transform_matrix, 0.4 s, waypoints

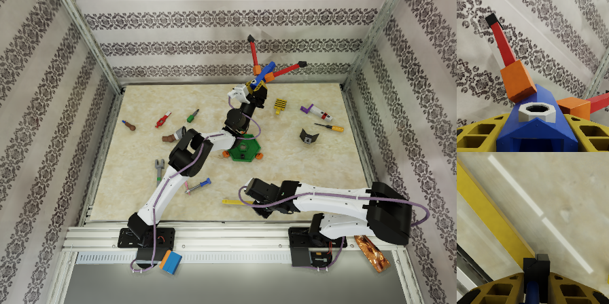R 110 -110 51, 23 22 -95, 72 -70 1, 17. L 539 -109 233, 81 -39 43, -57 -69 45, 38. Camera -173 -11 966, 49 2 -87, 0 -100 -2
right matrix: 0.660 0.717 0.225 0.110 0.684 -0.697 0.215 -0.110 0.311 0.012 -0.950 0.051; gripper: 0.017
left matrix: -0.114 -0.569 0.814 0.539 0.610 -0.687 -0.395 -0.109 0.784 0.451 0.426 0.233; gripper: 0.038

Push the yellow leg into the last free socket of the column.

right matrix: 0.745 0.563 0.358 0.139 0.536 -0.825 0.182 -0.135 0.398 0.056 -0.916 0.071; gripper: 0.000
left matrix: 0.077 -0.627 0.775 0.521 0.665 -0.547 -0.509 -0.127 0.743 0.555 0.375 0.232; gripper: 0.000
